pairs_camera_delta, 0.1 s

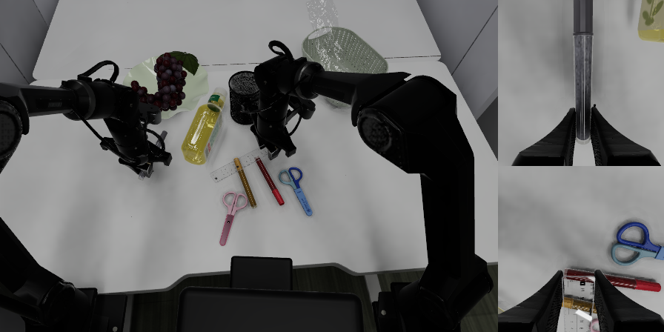R 46 -39 786, -1 54 84, 58 69 -44, 29. L -228 7 754, -2 54 84, 96 24 -13, 14. Camera 697, 1 -54 -84

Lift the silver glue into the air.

R: position x=+0 y=-5 z=-6 rotation rx=+0.3 ry=+0.1 rz=+0.1 grip=-29 | L: position x=+0 y=+0 z=+0 grip=-14
